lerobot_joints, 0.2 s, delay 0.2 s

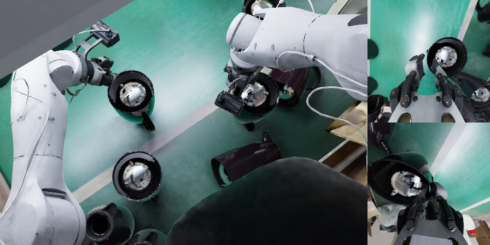R joints 43 -79 -83 -86 -50 -38 -17, 454 -268 175, -2 0 -100, 82 57 -1, 4. L joints 5 -86 -22 -27 23 -46 -57, 617 40 224, 16 -48 -86, -91 -41 5, 17. Camera 184 38 1045, 26 -13 -96, -45 -89 0
{"right_j1.pos": 43.1, "right_j2.pos": -78.7, "right_j3.pos": -83.3, "right_j4.pos": -85.6, "right_j5.pos": -49.8, "right_j6.pos": -37.5, "right_j7.pos": -17.3, "right_grip.pos": 3, "left_j1.pos": 4.7, "left_j2.pos": -85.5, "left_j3.pos": -22.2, "left_j4.pos": -27.0, "left_j5.pos": 23.2, "left_j6.pos": -46.4, "left_j7.pos": -57.3, "left_grip.pos": 14}

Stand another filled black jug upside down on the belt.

{"right_j1.pos": 47.4, "right_j2.pos": -81.7, "right_j3.pos": -84.9, "right_j4.pos": -84.6, "right_j5.pos": -50.6, "right_j6.pos": -42.0, "right_j7.pos": -23.2, "right_grip.pos": 0, "left_j1.pos": 4.7, "left_j2.pos": -85.5, "left_j3.pos": -22.2, "left_j4.pos": -27.0, "left_j5.pos": 23.2, "left_j6.pos": -46.4, "left_j7.pos": -57.3, "left_grip.pos": 16}
